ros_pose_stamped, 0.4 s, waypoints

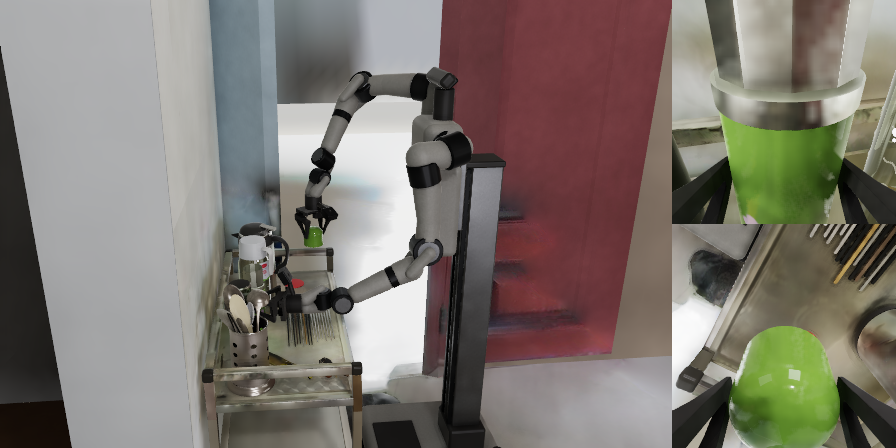R 359 -153 212, -1 2 -100, 86 51 0, 65. L 551 153 116, 97 -22 -6, -22 -98 0, 65. Camera 511 1793 957, -11 -93 -34, -99 11 0
right_pose: {position: {x: 0.3595, y: -0.1527, z: 0.2117}, orientation: {x: -0.493, y: -0.870, z: -0.005, w: 0.008}}
right_gripper: {position: 0.0649}
left_pose: {position: {x: 0.5514, y: 0.1526, z: 0.1164}, orientation: {x: 0.724, y: -0.082, z: 0.680, w: 0.074}}
left_gripper: {position: 0.0651}

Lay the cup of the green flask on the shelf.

right_pose: {position: {x: 0.3541, y: -0.1941, z: 0.1699}, orientation: {x: -0.560, y: -0.828, z: 0.002, w: 0.007}}
right_gripper: {position: 0.0243}
left_pose: {position: {x: 0.5440, y: 0.1541, z: 0.1142}, orientation: {x: 0.729, y: -0.081, z: 0.675, w: 0.075}}
left_gripper: {position: 0.0802}
